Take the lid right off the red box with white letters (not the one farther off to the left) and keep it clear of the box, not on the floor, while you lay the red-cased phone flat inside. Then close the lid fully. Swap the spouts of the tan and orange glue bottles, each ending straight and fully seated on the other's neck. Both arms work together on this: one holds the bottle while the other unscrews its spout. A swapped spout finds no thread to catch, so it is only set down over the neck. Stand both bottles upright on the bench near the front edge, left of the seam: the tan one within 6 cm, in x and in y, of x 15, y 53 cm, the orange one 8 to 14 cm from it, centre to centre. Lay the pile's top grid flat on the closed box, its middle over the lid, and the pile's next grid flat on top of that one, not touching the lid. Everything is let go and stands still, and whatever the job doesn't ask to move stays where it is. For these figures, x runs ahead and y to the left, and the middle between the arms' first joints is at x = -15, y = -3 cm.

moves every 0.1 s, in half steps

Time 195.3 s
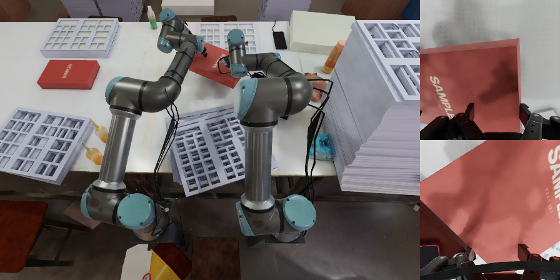C559 R540718502520588544451470582071 L484717525550585518427531561072

R536488476502498501500 L549490473500500500500
R538492477 L549496471
R539496475 L549498471
R539498475 L549500471
R539498475 L549500471501502498500
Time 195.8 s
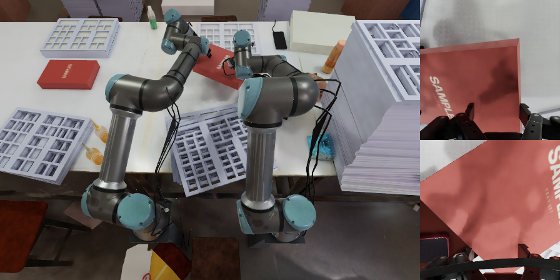C559 R545717499519587544451469582071 L490716521550585518426530561072

R539498475 L549500471
R539498475502500501500 L549500471
R528498480 L541500476
R528498480 L541500476
R530498480 L541500476
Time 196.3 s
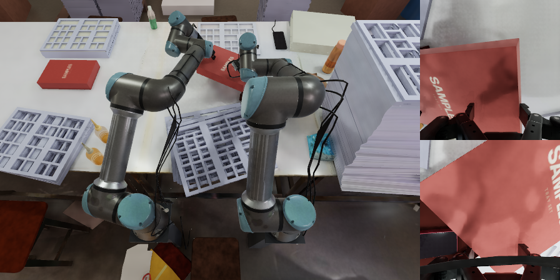C559 R552717495520587545451469582071 L496716518550584519427530561072

R533498479 L543500475
R536498478502498501500 L549500473
R538498477 L549502471500500500500
R539500475 L549502471
R539500475 L549502471
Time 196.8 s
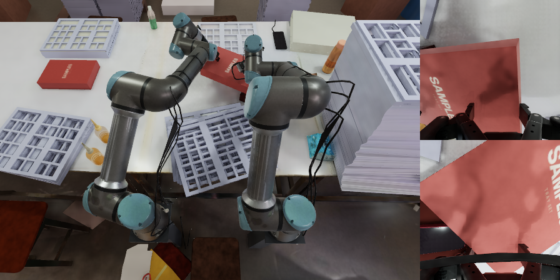C559 R557718492519587545451469581071 L502716514550584519427530561072

R539500475 L549500471
R539498475503498499500 L549500471
R539498475 L551500472
R539498475 L551500472501500498500
R539498475 L552500470
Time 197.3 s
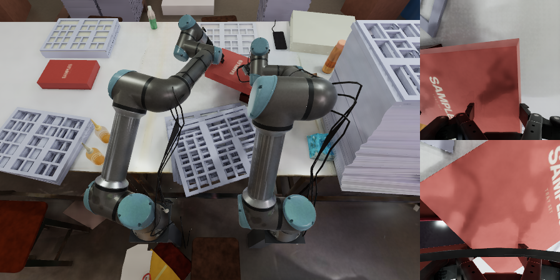C559 R564718488520587546451468581071 L508716510550584519427529561072

R540500474 L550500469
R540500474502500501500 L550500469
R540500474 L550500469
R539500475 L549500471
R529498482 L540500478
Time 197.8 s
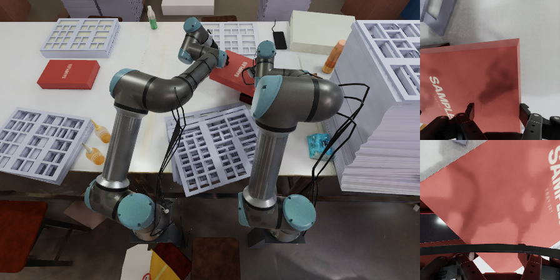C559 R570718484520586546451468581071 L515716506550584520427529561072

R529498482 L540500478
R530498480 L541502476
R533498479 L544502473500502500500
R536500476502498501500 L547502472
R536500476 L549500471
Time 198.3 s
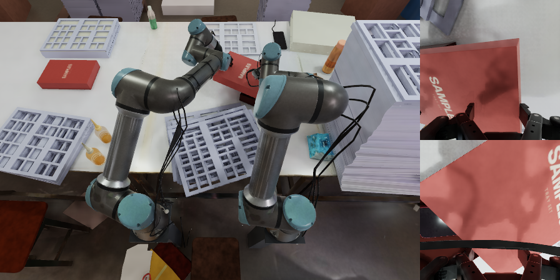C559 R575718481520586546451468581071 L520716503550584520427529561072

R539500475 L549500471
R539500475 L549500471501500498500
R539498475 L549500471
R529498482 L541500476
R529498482502500501500 L541500476
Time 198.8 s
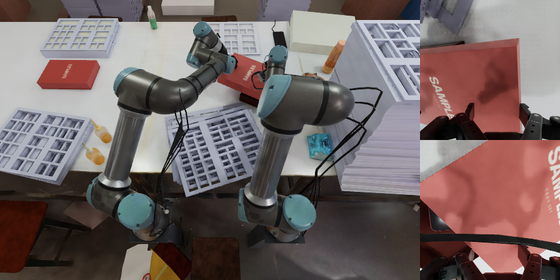C559 R581718477519586547451467581071 L526716499550584521427529562072

R530500480 L541500476
R533500479 L544500473
R536500476 L547500472
R536500476 L548500470
R536500476502498501500 L547502472
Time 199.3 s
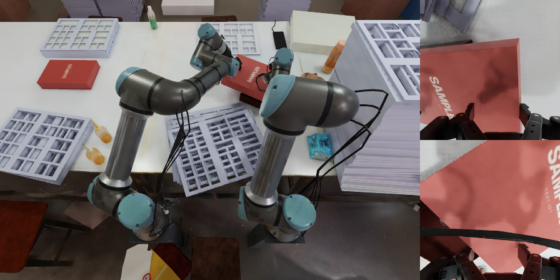C559 R587718474519586547451467581071 L531716496550584521427529561072

R534498478 L544502473500500500500
R530498480 L543502475
R528498481 L538500477
R522500485 L532500481
R519500486 L529500482
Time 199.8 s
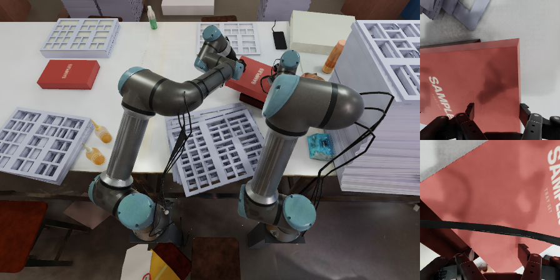C559 R592718471519586548451466580071 L536717493550584522426528561072

R518500488 L529500484
R517500490 L527500483
R516500489 L526500485
R515498491502500501500 L526500485
R513498490 L523500486501502498500
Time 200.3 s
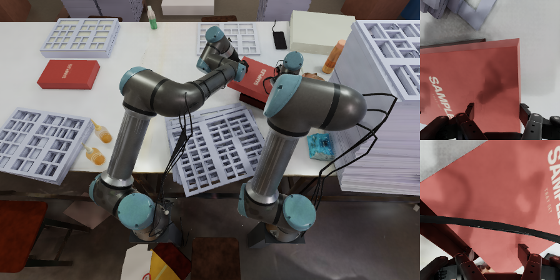C559 R595718469519586548451466580071 L539717491550584522426528561072

R512498492 L523500488
R509498493 L521500487
R509500493 L520500489
R507500494 L518500488
R507500494 L517500490
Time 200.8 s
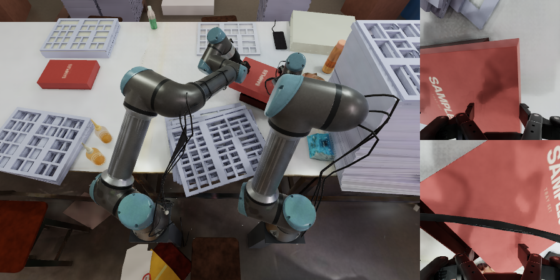C559 R597718468519586548451466580071 L541717490550584522427528562072

R506500496 L517500490
R504500495 L515500491
R503500497 L515500491
R503498497 L515500491
R503498497 L515500491
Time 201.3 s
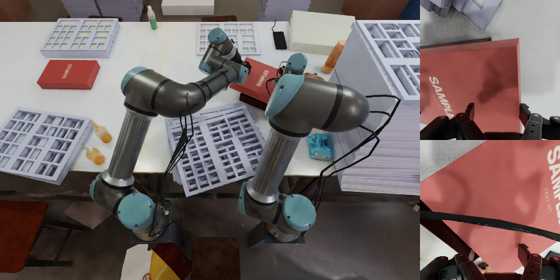C559 R598718467519586548451466580071 L543717489550583522427528562072

R503498497 L515500491
R503498497 L515500491
R503500497 L515500491
R503500497 L515500491
R503500497 L515500491
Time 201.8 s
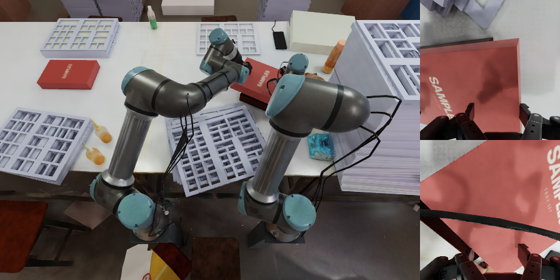C559 R599718467519586548451466580071 L544717489550583522427528562072

L514500493
L511500494
L511500496
L509500495
L509500495
L509500495
L509500495
L509500495
L509500495
L509500495
L508500497
L508500497
L508500497
L508500497
R504500495503498499500 L517502492
R513500490 L525502487
R522500485 L534504482
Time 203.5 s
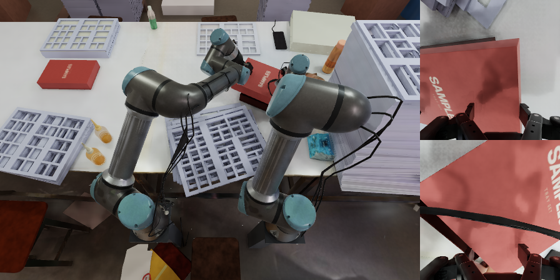C559 R601718466519585549451466580071 L545716488550583522427528562072

R528500481 L538504477
R530502480 L541506476
R531502479 L542506474
R533502479 L543504475501502498500
R533502479 L543504475
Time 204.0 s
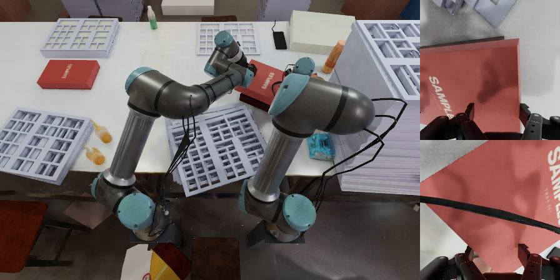C559 R606719463520585549451465580071 L550717485551583522427528562072

R533502479 L543504475
R533502479 L543504475
R530502480503500499500 L542504474
R530502480 L542504474
R522506484 L533506479
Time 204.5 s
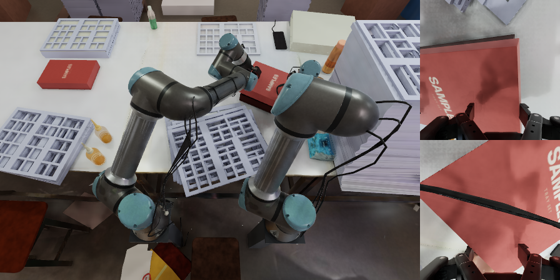C559 R611719459520585549451465580071 L555718482551583523427528562072

R516508487 L527510483
R508514492 L519514486
R502518494 L513520490
R499524497 L509526493
R498528499 L509530495
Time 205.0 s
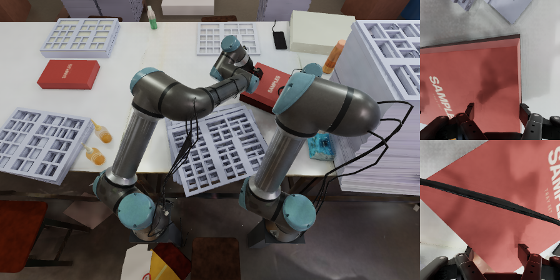C559 R613721458520584550451465580071 L557719481551583523427528563072

R496524505 L507528499
R496516509 L505522504
R494510515 L503516508
R492506518 L502510512
R493504517497500501500 L502510512
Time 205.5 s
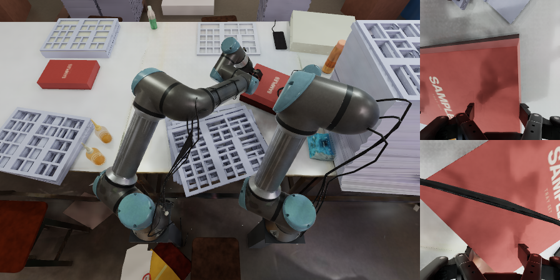C559 R613723459520584550451465580071 L557722482551583523427528562072

R493508512 L503514508496500498500
R494510508496500500500 L505516504
R495510507 L506516502494502498500
R495510507496498500500 L506516501494502499500
R494510504 L504516500492502499500
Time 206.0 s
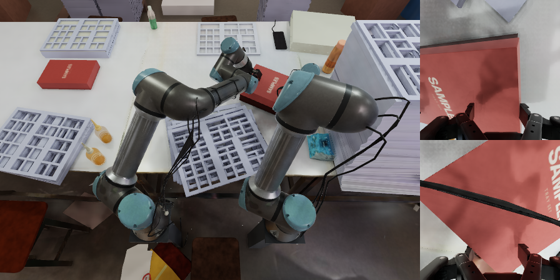C559 R612724460521585548451466580071 L557723483551583522427529562072

R494508504496498500500 L504516500494502499500
R494508504 L504514500494500499500
R494508504496500500500 L505514498
R496508505 L505514498494500498500
R494506504 L505512498
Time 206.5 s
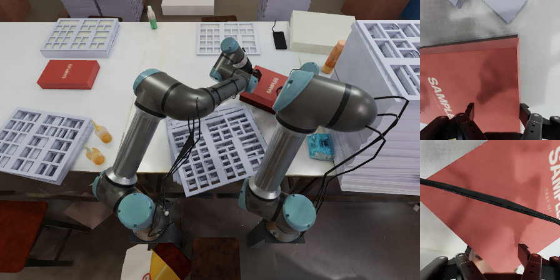C559 R612725461521586547451468581071 L557725483551584520427530561072

R495506502496500500500 L505512498
R495506502 L507512499
R495506502 L507512499496502500500
R497508503 L507510499
R496508505496498500500 L507510499494502499500
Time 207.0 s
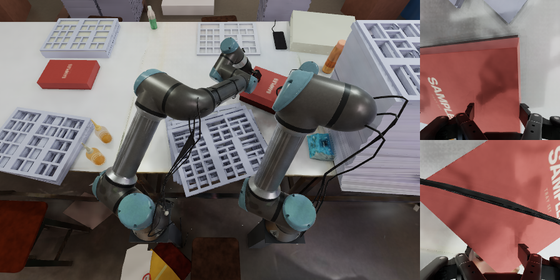C559 R612726461521587545451469582071 L557726483551584519427531561072

R496508505 L505512498494502499500
R494508504 L505512498494500498500
R494506504 L505512498
R495504502 L505510498
R495504502 L505506498
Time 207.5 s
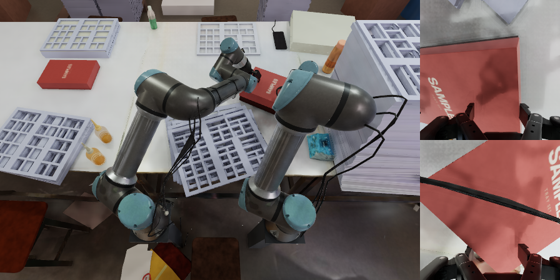C559 R612726461521587544451471582071 L557727484552584518427532560072

R495504502 L505506498
R495502502 L505504498
R495502502 L506504496
R495502502 L506504496
R495502502 L506504496
R495502502 L506504496
R495502502 L506504496
R495502502 L506504496
R495502502 L506504496
R495502502 L506504496
R495502502 L506504496
R495512502 L506514496
R496522500 L506526496
R496532500 L506536496
R496540500 L507544494
R496544500 L507548494
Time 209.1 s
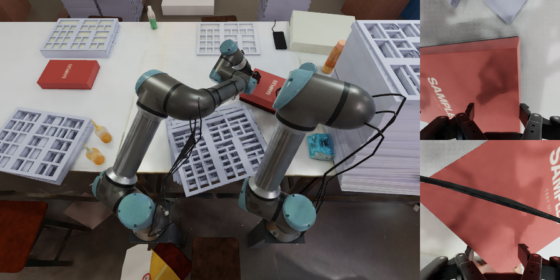C559 R612729461521587544450471582072 L557730484552584518427532560072

R496546500 L507548494
R496540500 L507544494
R496534500 L507538494
R494528498 L507532494
R496520498 L507522494
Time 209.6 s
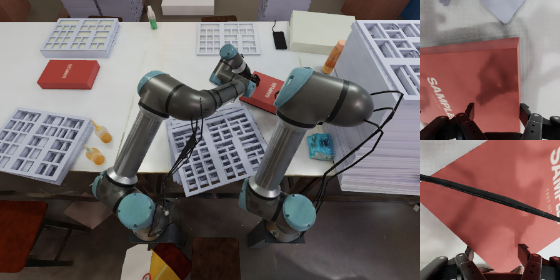C559 R612735461521587544450471582072 L557735484552584518427532560072

R496514500499500502516 L507516494497502501515
R496510500499500502516 L507512494497502501515
R496508500499500502516 L507510494497502501515
R496506500500500500516 L507510494498502499515
R500496500 L503496499498500499507
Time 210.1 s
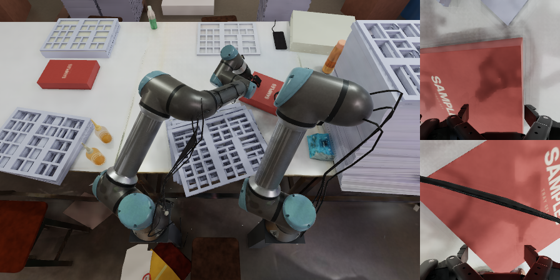C559 R612736461520587544450470582087 L558736483552584517427533561087

R501488498 L500486500
R501478498 L499474502
R501472498 L499464502
R502466501 L498454504
R502464501 L498450504
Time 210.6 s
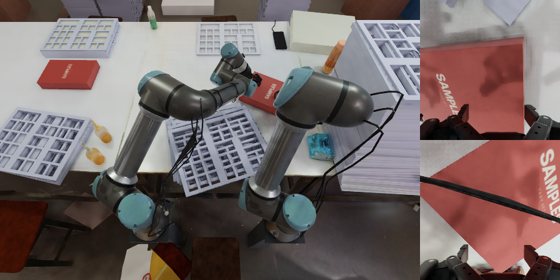C559 R612734461521588544450471582087 L558734483552584516428533560087

R502462501500500500468 L498450504
R502460501500500500468 L498450504
R502466501500500500468 L497460503
R502472501 L497470501
R502480501500500500481 L497480501
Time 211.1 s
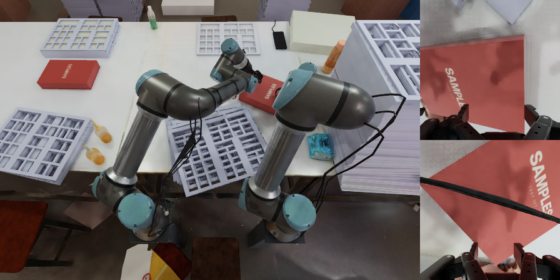C559 R612729461521588544450471582057 L558728483552584516428533560087

R502484501 L497488501
R500486500 L498492504
R500488500 L498494504
R500488500 L498494504
R502488501 L499494502
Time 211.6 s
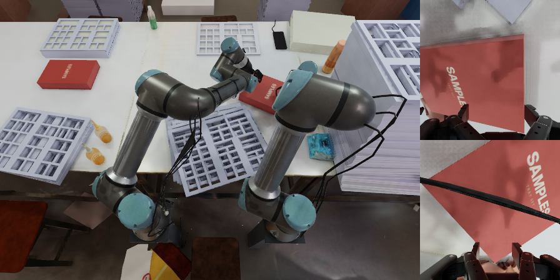C559 R612727461520588543450471582055 L558727483552584516427533560087

R502488501 L499496502
R502490501
R502492501
R502494501
R500494500
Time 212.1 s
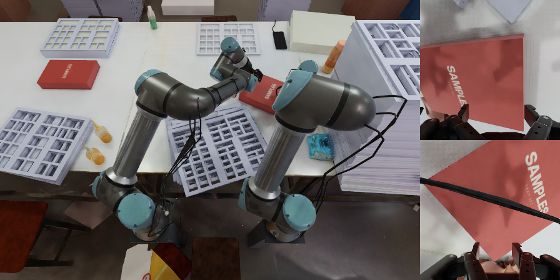C559 R612726461520588543450471582055 L558726483552584516427533560087

R500496500
R501496498
hold
hold
hold
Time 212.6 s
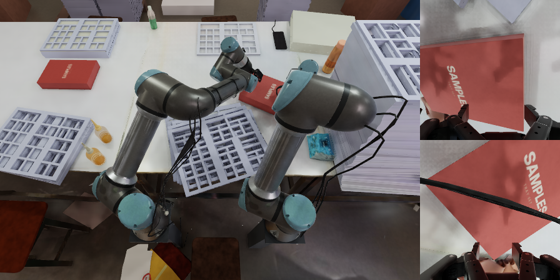C559 R612725461521588544451471582055 L558726483552584516427533560087

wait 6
L475494502499498502500
L409470513498492506500
L307434519493482512500
L189392514488472519500
L222404508489474515500
